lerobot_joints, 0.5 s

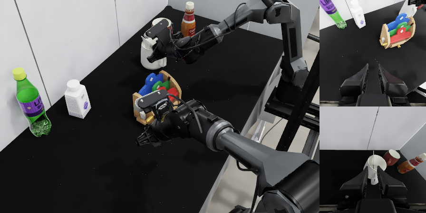R joints 38 113 -76 -76 61 94, 455 -175 134, 76 -46 -46, -35 -88 31, 21. L joints -27 64 -42 -1 35 3, 263 179 143, 52 -27 -81, -48 -88 -1, 24. Camera -2 635 787, 33 -61 -72, -88 -48 0
{"right_j1.pos": 37.8, "right_j2.pos": 113.2, "right_j3.pos": -76.0, "right_j4.pos": -75.6, "right_j5.pos": 61.3, "right_j6.pos": 93.6, "right_grip.pos": 21, "left_j1.pos": -27.1, "left_j2.pos": 63.7, "left_j3.pos": -41.6, "left_j4.pos": -0.5, "left_j5.pos": 35.3, "left_j6.pos": 3.4, "left_grip.pos": 24}

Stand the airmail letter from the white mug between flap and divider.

{"right_j1.pos": 37.2, "right_j2.pos": 114.6, "right_j3.pos": -76.4, "right_j4.pos": -76.2, "right_j5.pos": 61.6, "right_j6.pos": 94.1, "right_grip.pos": 20, "left_j1.pos": -27.1, "left_j2.pos": 63.7, "left_j3.pos": -41.6, "left_j4.pos": -0.5, "left_j5.pos": 35.3, "left_j6.pos": 3.4, "left_grip.pos": 24}
